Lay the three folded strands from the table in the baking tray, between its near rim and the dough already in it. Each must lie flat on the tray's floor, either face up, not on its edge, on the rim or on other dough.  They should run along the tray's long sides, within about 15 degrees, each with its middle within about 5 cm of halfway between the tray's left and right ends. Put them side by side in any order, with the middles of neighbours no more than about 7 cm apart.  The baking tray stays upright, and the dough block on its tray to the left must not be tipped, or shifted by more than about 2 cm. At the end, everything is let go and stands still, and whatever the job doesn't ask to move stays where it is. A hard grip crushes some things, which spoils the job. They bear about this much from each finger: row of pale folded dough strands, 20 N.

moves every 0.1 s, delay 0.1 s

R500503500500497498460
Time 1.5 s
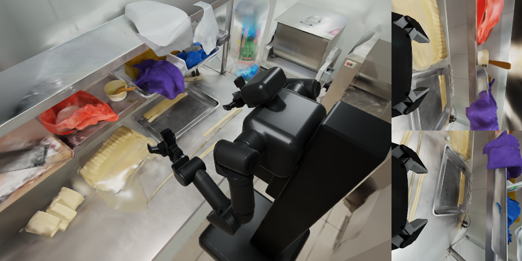C551 R539746505432559543554500584107e635739441 L447746440439527575578499563107e539743339

R500506500501493496460
R500509502501488492460
R500512503501485490460
R499511506503484490469e516485554
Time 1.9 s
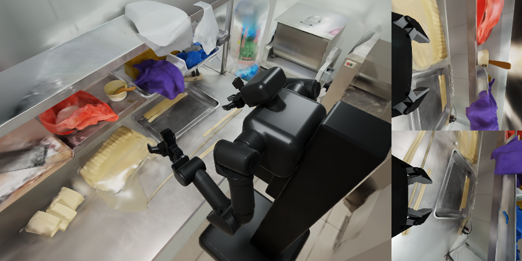C551 R539749504432565534542496591061e638737450 L447746440439527575578499563107e539743339

R500513504502484490480e517480554
R500512506503484489493
R499512505502484489500
R499513503502484490500
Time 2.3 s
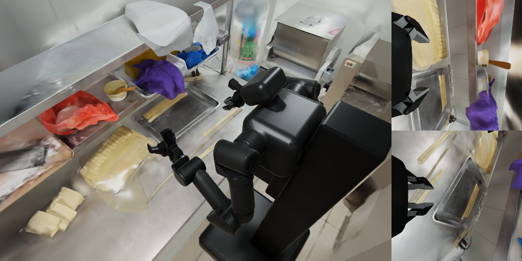C551 R539755505436574520519490598036e644730471 L447746440439527575578499563107e539743339

R499513503502484490500
R500514502502483489500e503464548
R499513503502483490500e499461547
R500513505502484490500
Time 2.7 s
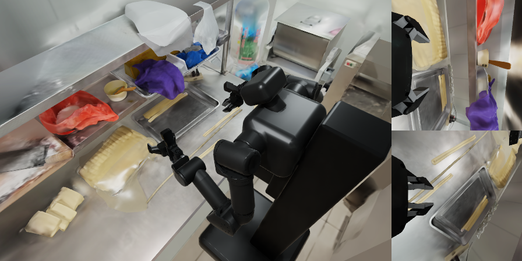C551 R538760505444582507494487599036e644718489 L447746440439527575578499563107e539743339

R500514503502484489500
R500513504502483489500
R499512504502483490500
R499512505503484490500
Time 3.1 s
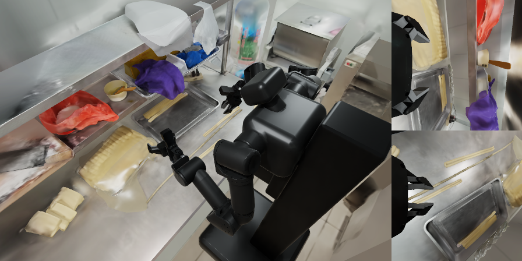C551 R539766505456590497468488594036e640706503 L447746440439527575578499563107e539743339

R499513504502484490500
R499512504502484490500
R499511504502485490500
R498507502501490494500
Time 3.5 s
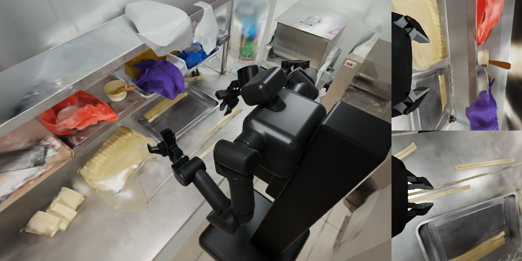C551 R539771507472595491446492584036e633701509 L447746440439527575578499563107e539743339

R498506501501492496500
R499506502501492495500
R499506501501492495500
R498506502501492496500
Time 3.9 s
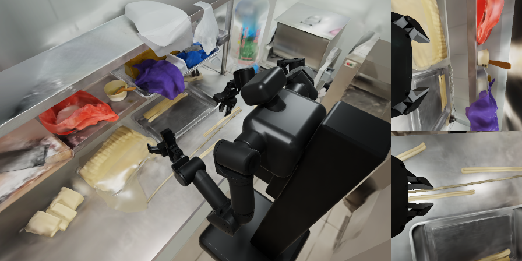C551 R539774507481597489436496576036e628700511 L447746440439527575578499563107e539743339

R499506501501492496500
R499506501501492495500
R498503501500495497500
R498501501
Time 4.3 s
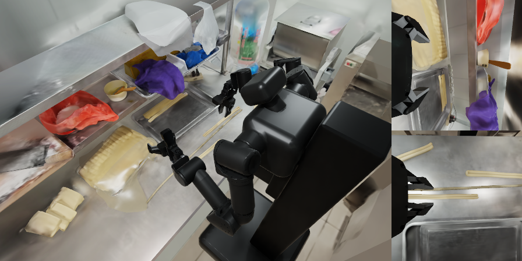C551 R539777507488599488428500569036e625700512 L447746440439527575578499563107e539743339

hold
hold
hold
R499503501
R498506503500501500500
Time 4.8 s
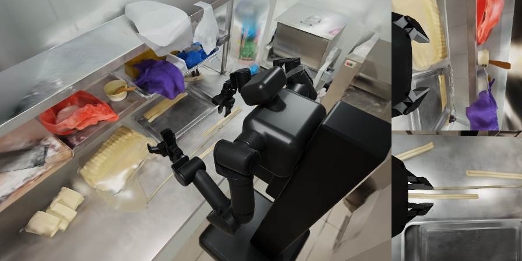C551 R539777508488599488427500569036e624700512 L447746440439527575578499563107e539743339

R498511502
R500514500
R501513500
R500510500
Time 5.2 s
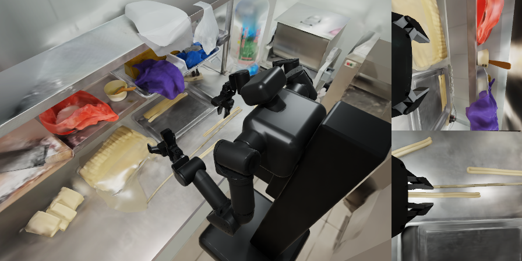C551 R538781509488599488428500569036e623701512 L447746440439527575578499563107e539743339

R500508500
R500508500
R500508500
R500507500
